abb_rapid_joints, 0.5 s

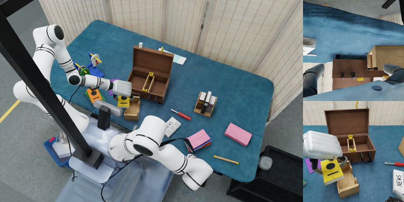R joints 1 -104 31 -58 -12 -73 -238, 213 -108 63, 81 30 -50, -35 94 0, 98, tips -5 68 144, -12 154 151, -15 87 76, -34 78 72, -51 80 66. L joints -71 -74 13 -115 59 50 51, 298 71 106, -11 -3 -99, 44 -90 -3, 63, tips 5 81 136, 19 137 151, 21 87 84, 37 78 73, 54 80 67. Camera -237 -341 1155, 48 22 -85, 42 -91 1
T_ROB_R: MoveAbsJ [1.4,-103.8,31.0,-57.8,-12.0,-73.1,-238.3], vmax, fine, tool0;
T_ROB_R: g_MoveTo 97.5;
T_ROB_R: Set_thumb [-4.9,68.1,144.3];
T_ROB_R: Set_index [-11.6,154.3,151.4];
T_ROB_R: Set_middle [-15.4,86.7,76.4];
T_ROB_R: Set_ring [-34.2,78.5,72.4];
T_ROB_R: Set_little [-51.5,80.4,66.3];
T_ROB_L: MoveAbsJ [-71.4,-74.0,12.5,-114.8,59.2,50.5,51.3], vmax, fine, tool0;
T_ROB_L: g_MoveTo 63.4;
T_ROB_L: Set_thumb [4.5,81.1,135.8];
T_ROB_L: Set_index [19.2,136.9,151.4];
T_ROB_L: Set_middle [21.2,86.7,83.8];
T_ROB_L: Set_ring [37.0,77.7,72.6];
T_ROB_L: Set_little [54.3,79.9,67.2];

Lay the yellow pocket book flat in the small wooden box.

T_ROB_R: g_MoveTo 104.0;
T_ROB_R: Set_thumb [-4.9,68.7,144.0];
T_ROB_R: Set_index [-11.7,153.7,151.5];
T_ROB_L: MoveAbsJ [-69.2,-80.0,10.9,-107.3,67.7,51.1,47.4], vmax, fine, tool0;
T_ROB_L: g_MoveTo 15.5;
T_ROB_L: Set_thumb [4.5,81.1,135.9];
T_ROB_L: Set_index [19.2,136.7,151.4];
